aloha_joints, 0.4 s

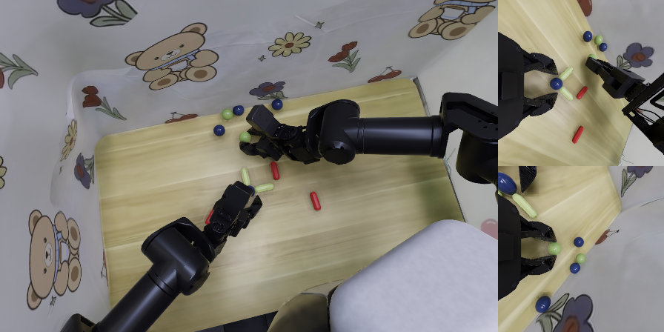R joints -66 -23 99 -85 -84 25 -24, 484 64 21, 44 44 -79, 71 -71 0, 34. L joints -2 53 -42 -127 45 45 14, 326 95 21, 46 -45 -76, -71 -71 -1, 47. Camera 197 125 956, 21 -5 -98, -22 -97 0
[-0.029, 0.923, -0.725, -2.221, 0.787, 0.779, 0.244, 0.51, -1.145, -0.406, 1.729, -1.486, -1.465, 0.442, -0.420, 0.36]

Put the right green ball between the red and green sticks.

[-0.062, 0.950, -0.648, -2.304, 0.908, 0.877, 0.279, 0.52, -1.183, -0.471, 1.707, -1.623, -1.521, 0.486, -0.491, 0.00]
